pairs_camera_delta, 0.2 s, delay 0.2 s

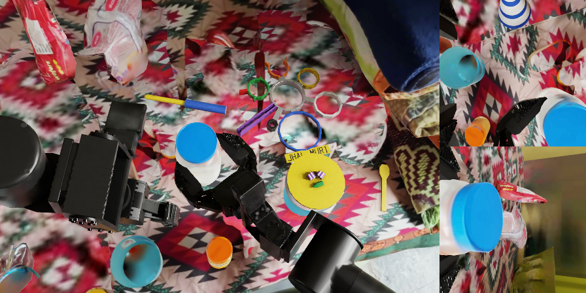R -52 -3 798, -61 -66 44, 79 -58 22, 82. L -144 122 673, -1 35 94, 99 12 -3, 82. Camera 865, 0 -35 -94

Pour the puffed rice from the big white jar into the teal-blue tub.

R: position x=-1 y=+0 z=+0 rotation rx=+0.1 ry=+0.1 rz=-0.2 | L: position x=+16 y=-20 z=+8 rotation rx=+0.0 ry=+0.1 rz=+0.0
